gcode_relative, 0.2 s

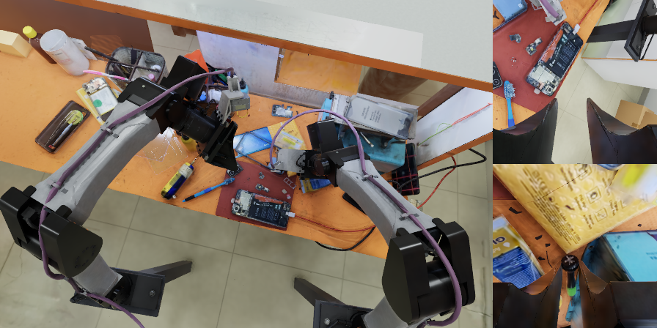R 404 -185 16, 25 7 -96, 96 7 26, 16. L 328 61 190, -11 -79 -60, -65 -40 64, 29. Camera 154 1 774, 28 4 -96, 15 -99 0

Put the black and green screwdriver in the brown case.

T1 G91 G1 X0.9 Y0.2 Z0.2 A-0.1 B0.3 C0.0 S4.6
T2 G91 G1 X0.0 Y0.0 Z0.0 A0.0 B0.0 C0.0 S29.3
